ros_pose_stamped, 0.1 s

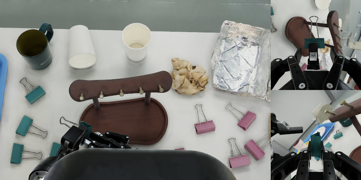R 299 109 168, 50 86 -8, 62 -42 -66, 21. L 282 115 191, 71 -28 -64, 59 -27 77, 68. Camera 48 -13 1149, 35 1 -94, 2 -100 0
right_pose: {position: {x: 0.2990, y: 0.1086, z: 0.1679}, orientation: {x: -0.726, y: -0.119, z: -0.429, w: 0.524}}
right_gripper: {position: 0.0205}
left_pose: {position: {x: 0.2824, y: 0.1150, z: 0.1914}, orientation: {x: 0.758, y: 0.497, z: 0.242, w: 0.346}}
left_gripper: {position: 0.0677}

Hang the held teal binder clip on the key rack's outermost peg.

right_pose: {position: {x: 0.3009, y: 0.1073, z: 0.1698}, orientation: {x: -0.720, y: -0.118, z: -0.433, w: 0.530}}
right_gripper: {position: 0.0000}
left_pose: {position: {x: 0.2765, y: 0.1191, z: 0.1939}, orientation: {x: 0.769, y: 0.479, z: 0.242, w: 0.347}}
left_gripper: {position: 0.0680}
